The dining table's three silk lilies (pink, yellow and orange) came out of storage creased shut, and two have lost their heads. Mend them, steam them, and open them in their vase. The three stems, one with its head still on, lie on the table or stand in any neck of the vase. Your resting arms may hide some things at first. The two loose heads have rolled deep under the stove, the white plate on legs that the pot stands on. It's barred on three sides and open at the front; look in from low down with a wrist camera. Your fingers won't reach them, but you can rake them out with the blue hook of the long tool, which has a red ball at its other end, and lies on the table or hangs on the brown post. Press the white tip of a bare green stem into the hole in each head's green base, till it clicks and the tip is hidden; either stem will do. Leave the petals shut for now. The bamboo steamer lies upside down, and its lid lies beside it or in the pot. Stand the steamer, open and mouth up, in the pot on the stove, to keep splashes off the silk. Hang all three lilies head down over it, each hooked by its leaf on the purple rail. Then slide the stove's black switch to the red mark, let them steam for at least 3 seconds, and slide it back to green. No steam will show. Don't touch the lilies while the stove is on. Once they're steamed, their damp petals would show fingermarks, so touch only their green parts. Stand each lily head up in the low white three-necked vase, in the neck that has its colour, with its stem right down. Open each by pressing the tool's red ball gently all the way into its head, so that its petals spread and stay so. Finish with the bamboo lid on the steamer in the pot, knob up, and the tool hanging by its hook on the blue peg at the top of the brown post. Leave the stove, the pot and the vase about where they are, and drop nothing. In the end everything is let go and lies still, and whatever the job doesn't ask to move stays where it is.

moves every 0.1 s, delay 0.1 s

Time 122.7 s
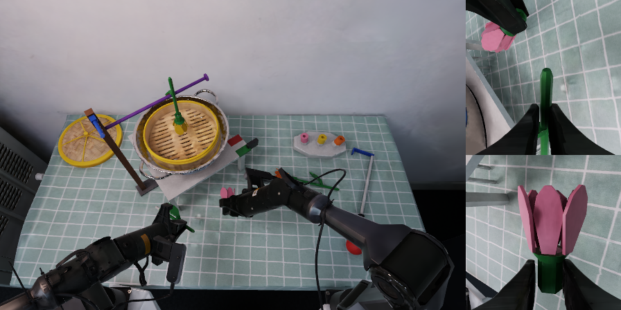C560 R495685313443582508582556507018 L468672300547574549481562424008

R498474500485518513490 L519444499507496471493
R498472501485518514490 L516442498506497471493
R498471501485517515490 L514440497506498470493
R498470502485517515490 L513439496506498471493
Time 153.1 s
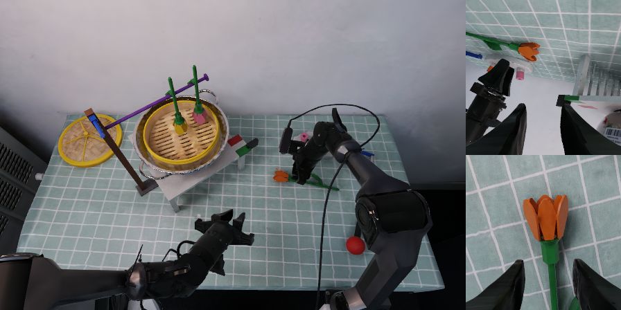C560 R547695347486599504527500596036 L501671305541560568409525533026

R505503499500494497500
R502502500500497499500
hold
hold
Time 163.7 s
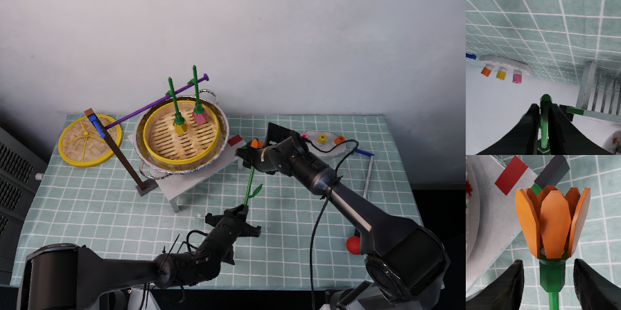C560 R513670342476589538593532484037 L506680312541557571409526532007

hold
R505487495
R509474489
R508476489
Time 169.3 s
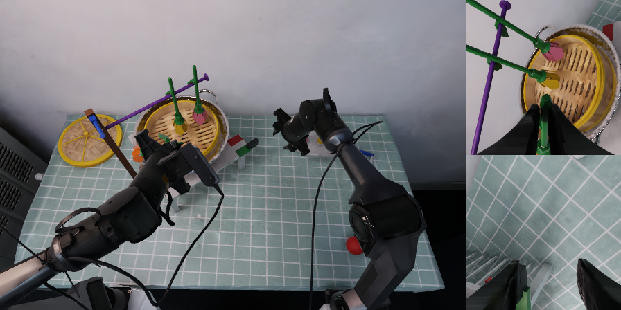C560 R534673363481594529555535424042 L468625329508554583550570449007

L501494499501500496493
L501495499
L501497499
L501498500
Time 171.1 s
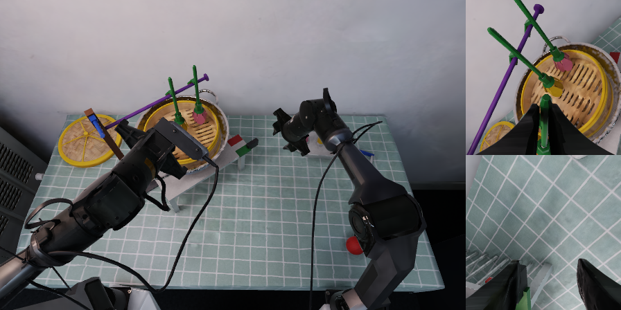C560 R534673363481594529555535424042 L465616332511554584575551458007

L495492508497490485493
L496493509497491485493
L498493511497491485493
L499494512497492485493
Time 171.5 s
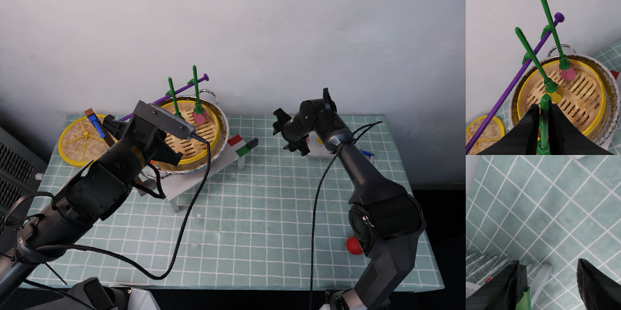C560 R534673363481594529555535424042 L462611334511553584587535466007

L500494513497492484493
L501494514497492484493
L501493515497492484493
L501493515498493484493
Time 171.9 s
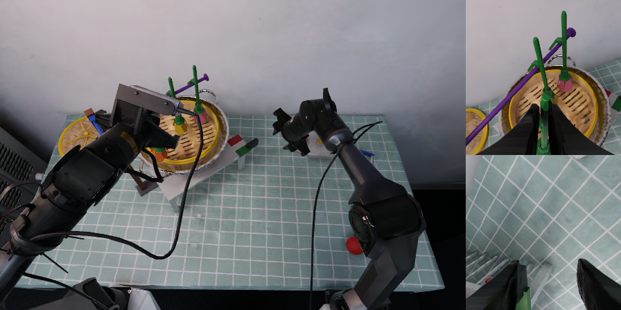C560 R534673363481594529555535424042 L460607338513553584595517474007

L502497511498495490493
L503502508498498495493
L504505505
L504507504
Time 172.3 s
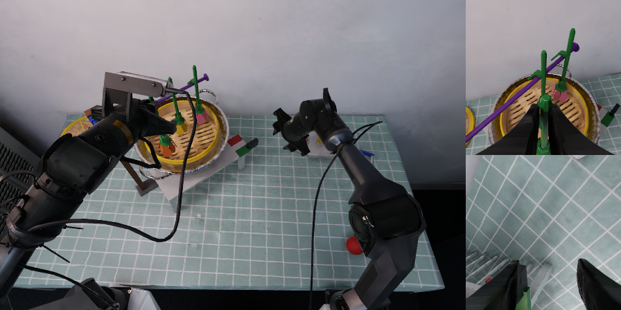C560 R534673363481594529555535424042 L460605340515552584598506480007

L503506504
L503506504
L503505503
L502503502
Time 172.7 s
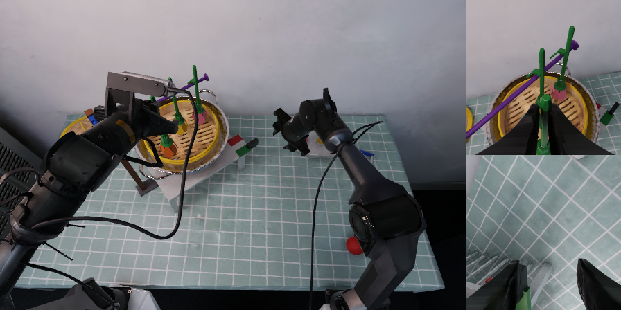C560 R534673363481594529555535424042 L460606341515553584598505479007

hold
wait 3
L492500512502495500493
L484500523503490501493
L478499532504486501493
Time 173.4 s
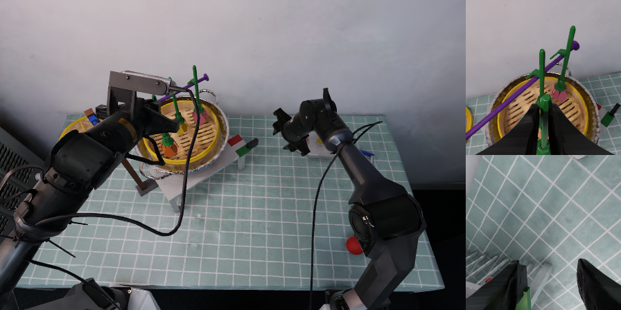C560 R534673363481594529555535424042 L460606343513553584598505481007

L476497533505484502493
L482496523504488501493
L486504516504492501493
L489510511503495501493
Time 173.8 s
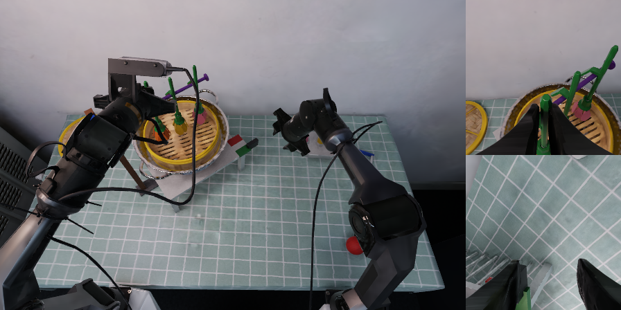C560 R534673363481594529555535424042 L454607352500550587600507496007

L491512508502497501493
L493514505
L494513503
L495511502
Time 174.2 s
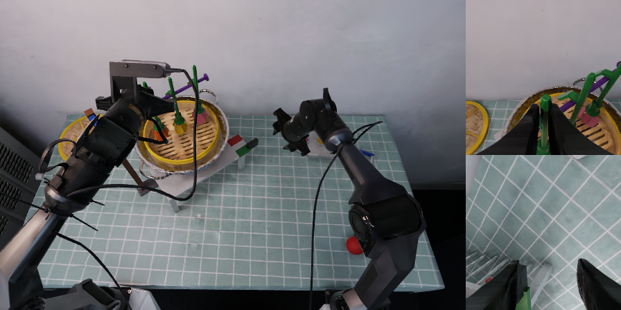C560 R534673363481594529555535424042 L453612355498549587600506499007

L494508500
L494503499
L494502499
L494502499
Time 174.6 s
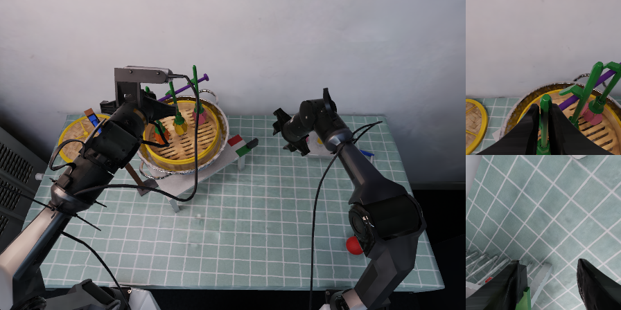C560 R534673363481594529555535424042 L452616356498550587600507499007

L493503499
L493502499
L494499498
L494498498
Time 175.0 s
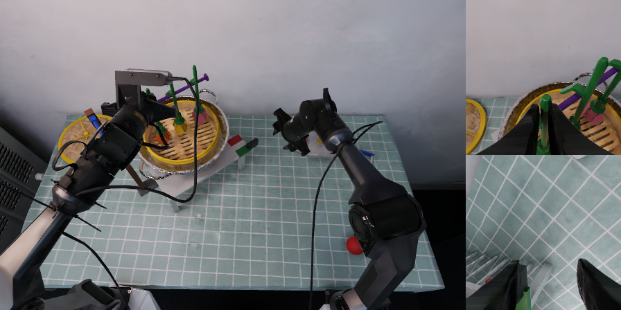C560 R534673363481594529555535424042 L452618357498549587600506499007

L494498498
L494498498
L494498498
L494498498
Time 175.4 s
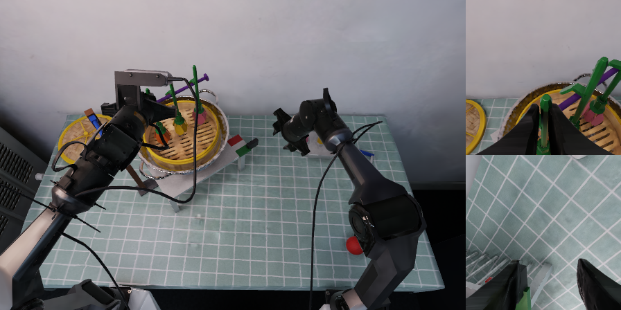C560 R534673363481594529555535424042 L452618357498549587600506499007

L494498498
L495498499
L496499499
L497499500
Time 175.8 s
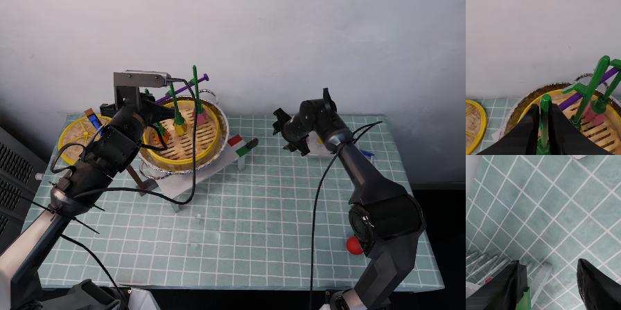C560 R534673363481594529555535424042 L452618356498549587600506499007

L497499500
L497499500
L497499500
L498499500
L498499500
L498499500
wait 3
R485499500 L499499500500499500521
R470499500 L499499500500499500521
R465499501 L501500500500500500515
R460500500499501501500 L509502499500502498500
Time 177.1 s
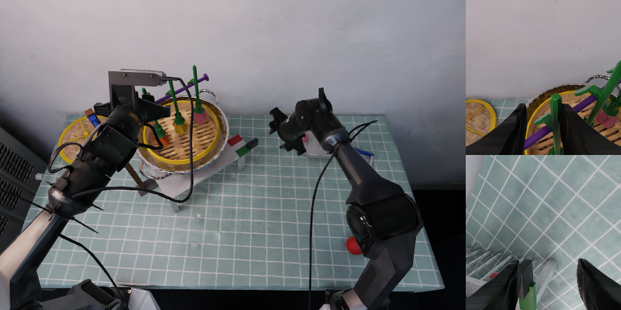C560 R530672363480593530554536424042 L448617357493548588600510502026

R459501499 L511502499500503497500
R464502498 L509502499500502497500
R479503498 L509496489500502498500
R491503498 L508492481
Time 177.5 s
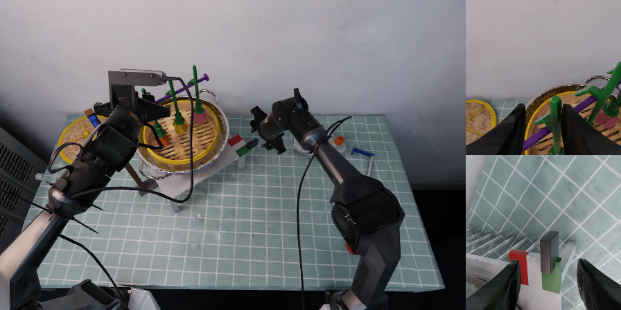C560 R517672364479593530553537424042 L449616356494548588600509502027

R499503499 L504491478
R501502499 L500493480
R500502499 L499495483
R500502499 L498496486
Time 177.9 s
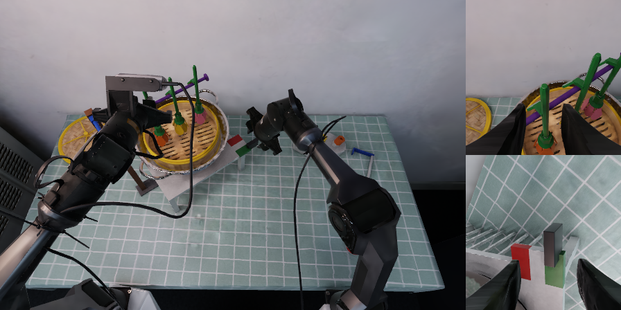C560 R515672363479593530554537424042 L451613350497547588600507500027

R500502499 L498496489
L498496490
L498496491
L498495492
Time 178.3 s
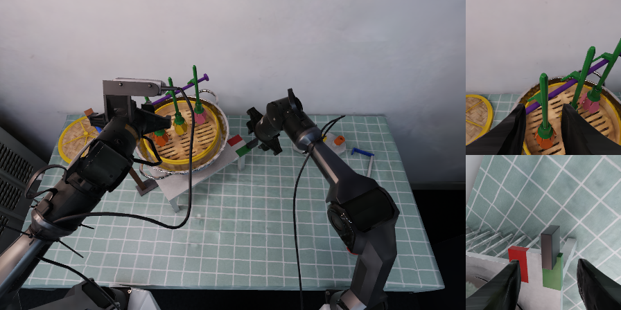C560 R516673363480594529554535423042 L451612346497548588600507500027

L497496495
L497497497
L496499497495500499500
L496499496490501498500
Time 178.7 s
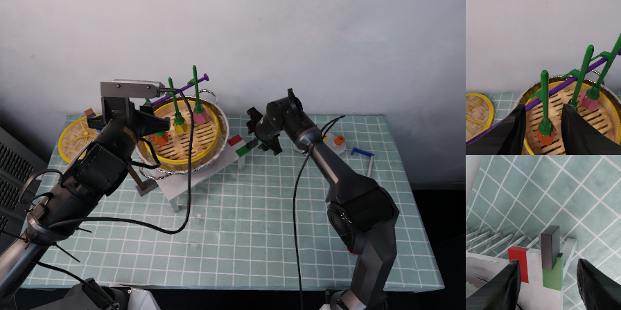C560 R516673363480594529553535423042 L451611344497548588600507500027

L497500496491501499500
L498505499493501500500
L500509502495500501500
L501509503496500502500
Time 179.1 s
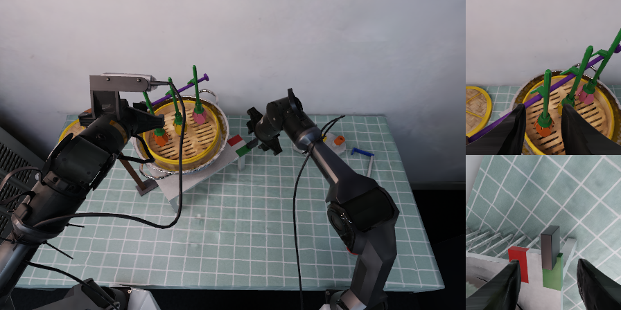C560 R516673363480594529553535423042 L450608343500553585600503498027

L501508503497500502500
L500507503497500502500
L500505502
L500503501
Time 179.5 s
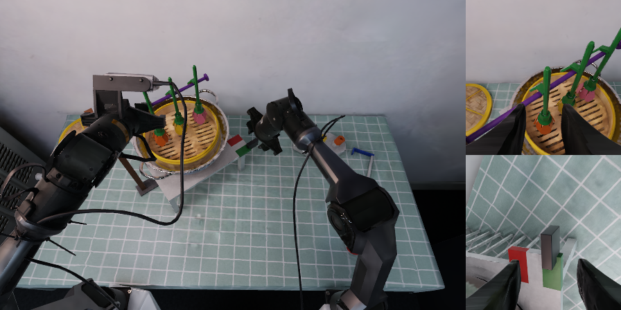C560 R516673363480594529553535423042 L450610343499555584600504498027

hold
hold
hold
R497512504
R494523508
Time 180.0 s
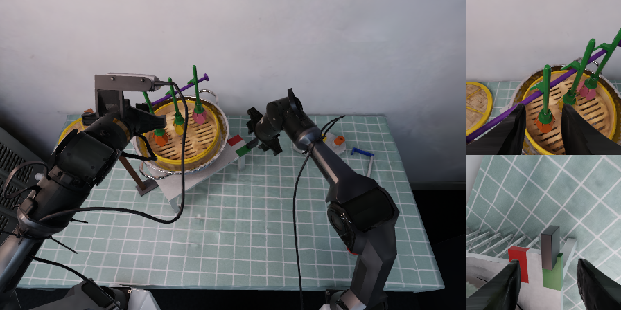C560 R516673363480594529553535423042 L450610343499556583600505498027

R492532511
R491536512
R493525508
R496513504
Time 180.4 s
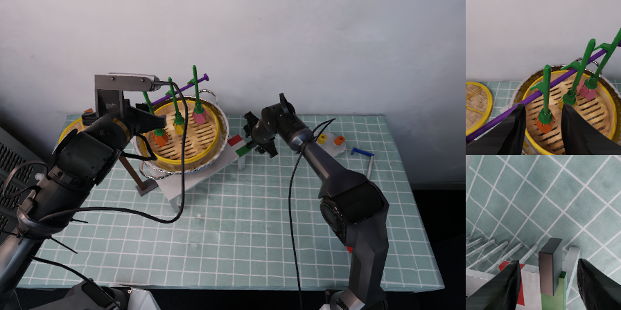C560 R514682366481594528554534423042 L450610343499556583600505498027

R498504502
R499501501502499501465
R499501501501499501465
R499501501501499500480
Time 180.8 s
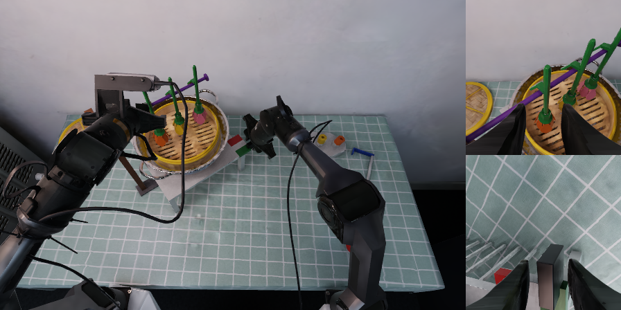C560 R514684367481594528554534423023 L450610343499556583600505498027

R499499500501500500490
R499499500501500501491
R499500501501500501491
R494499507
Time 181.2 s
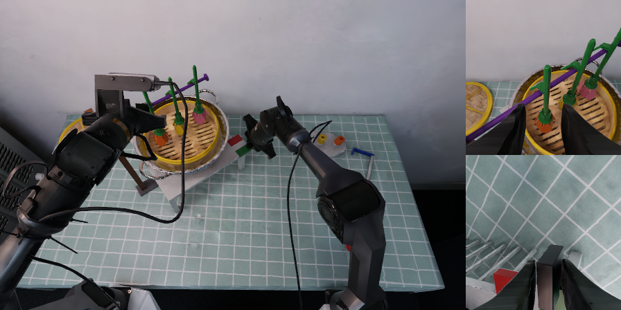C560 R514685367481594528554534423018 L450610343499556583600505498027

R490498514
R490498513
R490498514
R489498514
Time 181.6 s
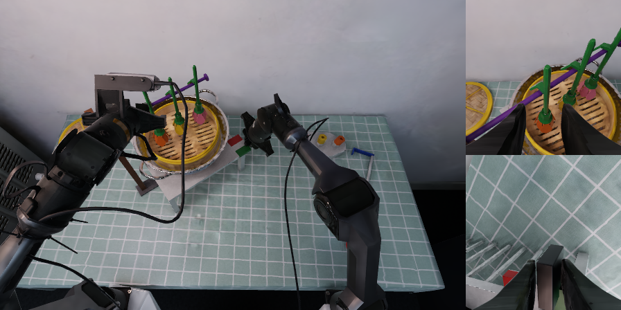C560 R512685369480594528555534423018 L450610343499556583600505498027

R489498515
R492498511
R493498510
R493498510
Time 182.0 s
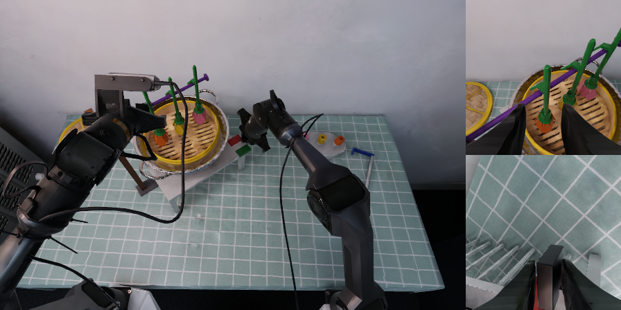C560 R510685372480594528555534423018 L450610343499556583600505498027

R493498510
R493498510
R493498510
R494498509
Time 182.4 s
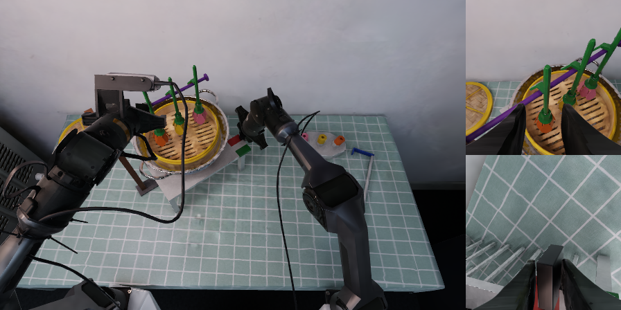C560 R508685375480594528555534423018 L450610343499556583600505498027

R496499506
R497499504
R498499503
R498499504
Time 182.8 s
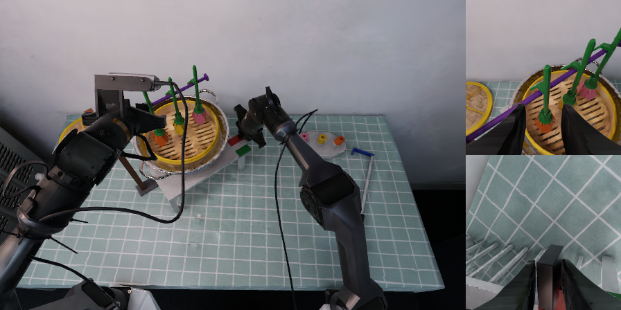C560 R507685376480594528555534423018 L450610343499556583600505498027

R498499504
R498499503
R498499503
R498499503
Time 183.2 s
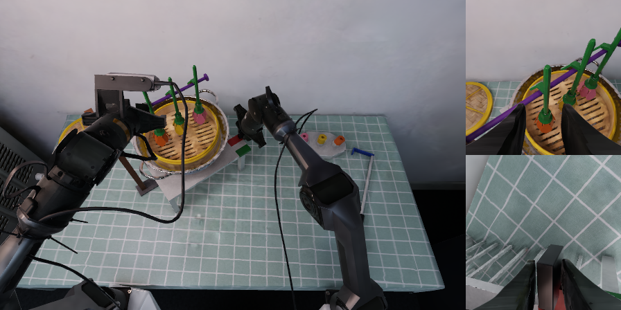C560 R507685376481594527555534423018 L450610343499556583600505498027

R498499503
R498499503
R498499503
R498499503
R498499503
R498499503
R498499503
R498499503
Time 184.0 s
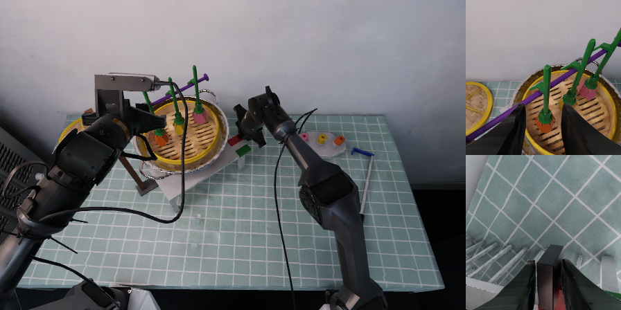C560 R507685376481594527555533423018 L450610343499556583600505498027

R498499503
R498499503
R498499503
R498499502
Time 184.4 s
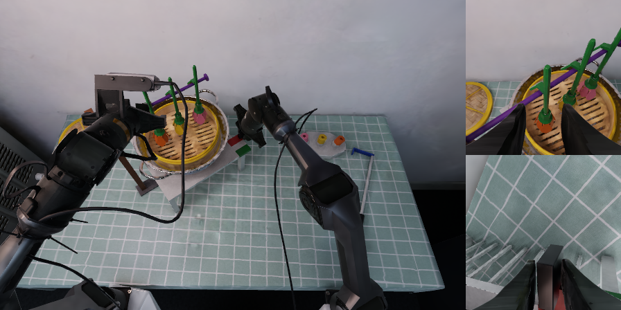C560 R507685376481594527555533423018 L450610343499556583600505498027

R498499502
R498499503
R498499502
R498499502
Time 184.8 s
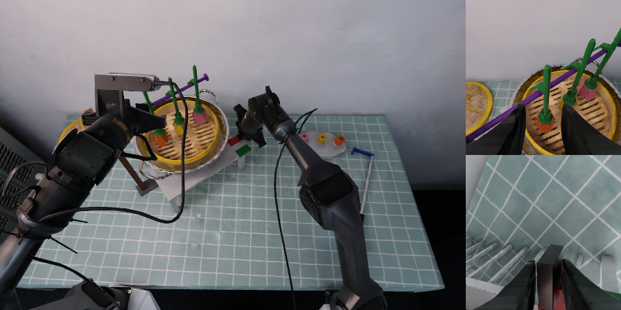C560 R507685376481594527555533423018 L450610343499556583600505498027

R498499503
R498499503
R498499502
R498499503
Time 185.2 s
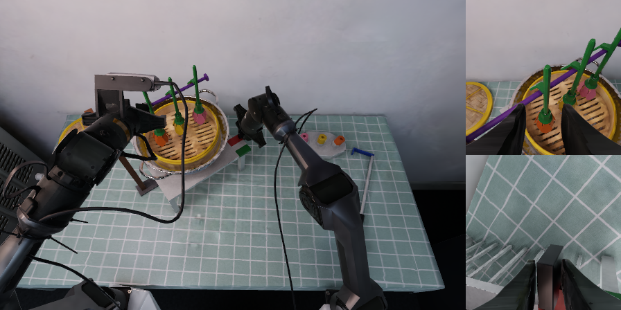C560 R507685376481594527555533423018 L450610343499556583600505498027

R498499503
R498499502
R498499503
R498499503
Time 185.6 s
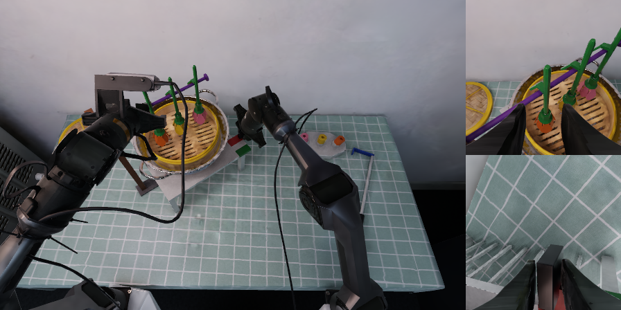C560 R507685376481594527555533423018 L450610343499556583600505498027

R498499502
R498499502
R498499503
R498499503
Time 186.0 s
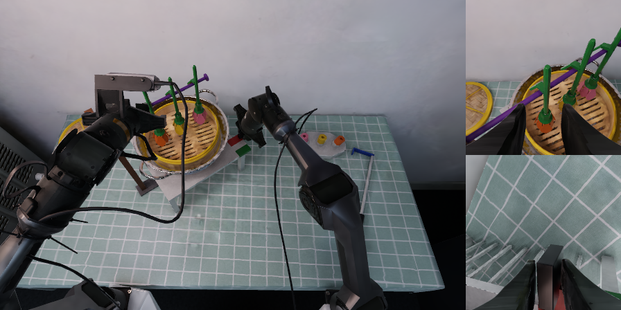C560 R507685376481594527555533423018 L450610343499556583600505498027

R498499502
R498499502
R498499502
R498499503
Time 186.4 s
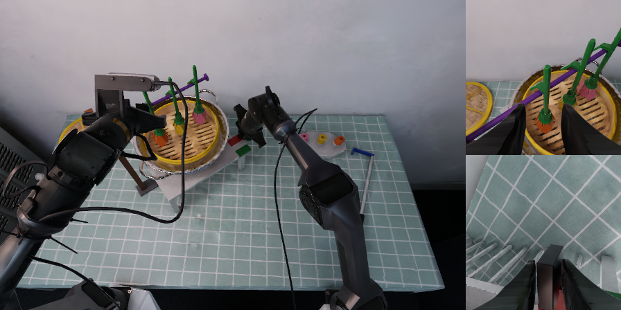C560 R507685376481594527555533423018 L450610343499556583600505498027

R498499503
R498499502
R498499502
R498499502
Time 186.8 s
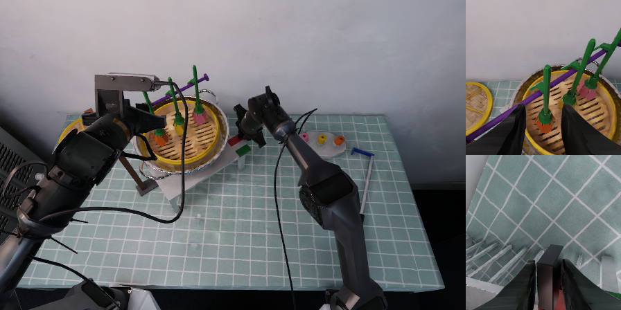C560 R507685376481594527555533423018 L450610343499556583600505498027

R498499502
R499499502
R499499502
R504499495
R509500488
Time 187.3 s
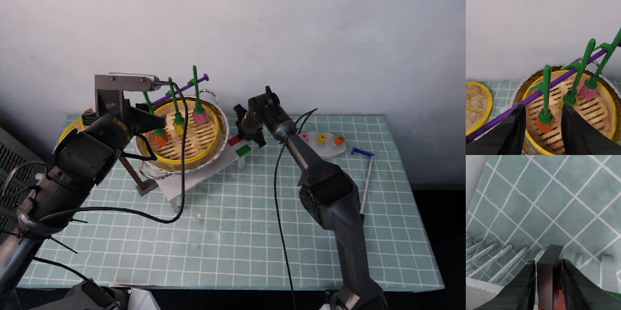C560 R507685376481594527555533423018 L450610343499556583600505498027

R512501483
R513501482
R512501483
R509501488
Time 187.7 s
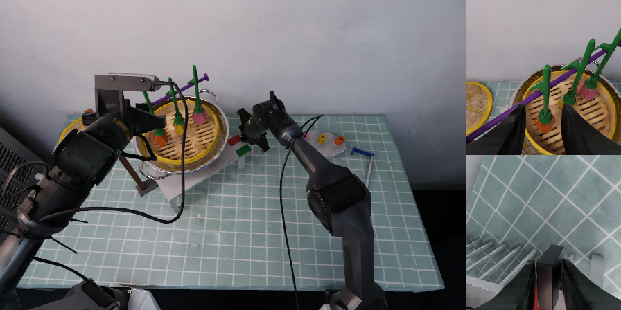C560 R510685372480593530554536424018 L450610343499556583600505498027

R508501489
R508501489
R509501487
R509501487
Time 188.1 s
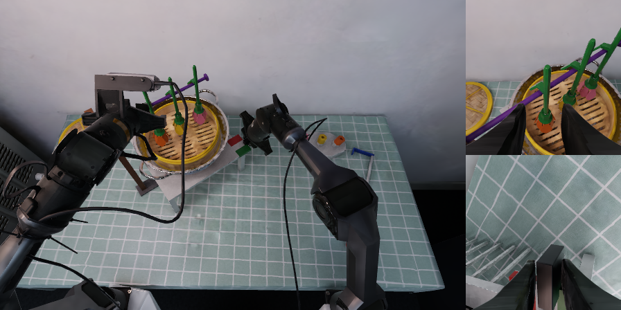C560 R512685370480593530554536424018 L450610343499556583600505498027

R508501487
R508501488
R506501490
R505501492
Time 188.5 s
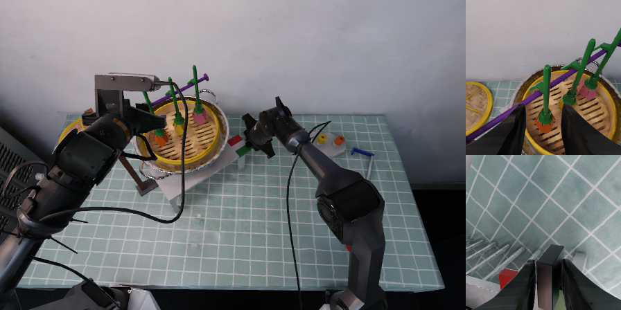C560 R513685368480593530554536424018 L450610343499556583600505498027

R504500494
R504500494
R503501494
R503501494
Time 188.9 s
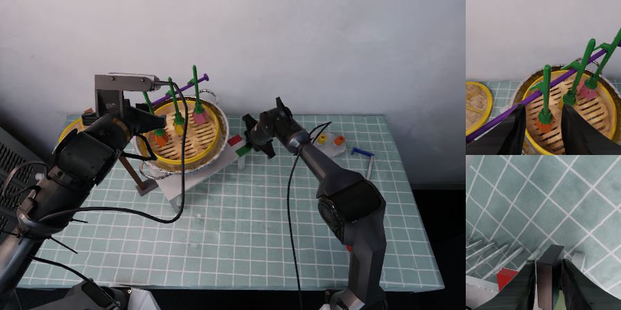C560 R513685367480593530554536424018 L450610343499556583600505498027

R503500494
R502500495
R502501496
R501501496
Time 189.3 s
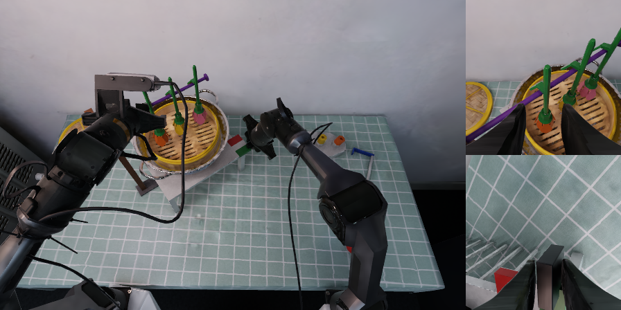C560 R514685367480593530554536424018 L450610343499556583600505498027

R501501496
R501500497
R501501497
R501500497
R501500497
R500501497
R501500497
R501500497
R501500498
R500501498
R500501498499500499522 L500506510500504500500
R500500500499500499522 L500511520499508500500
R500500502500500499514 L502515527499511500500
